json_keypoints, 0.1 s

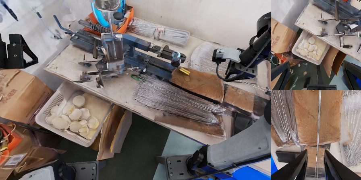R 303 -387 107, -2 1 -100, 89 -46 -2, 31. L 274 279 262, 47 1 -88, 4 -100 1, 98. Camera 57 5 508, 45 -6 -89, -6 -100 3
{"right": {"points": [304.3, -388.2, 226.5, 279.8, -375.3, 107.0, 325.2, -399.0, 106.1]}, "left": {"points": [217.5, 278.6, 368.0, 275.7, 220.3, 262.6, 271.5, 338.4, 261.2]}}

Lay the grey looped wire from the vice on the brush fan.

{"right": {"points": [306.0, -390.5, 226.4, 287.6, -381.5, 106.8, 319.2, -398.0, 106.0]}, "left": {"points": [217.5, 278.6, 368.0, 275.7, 220.3, 262.6, 271.5, 338.4, 261.3]}}
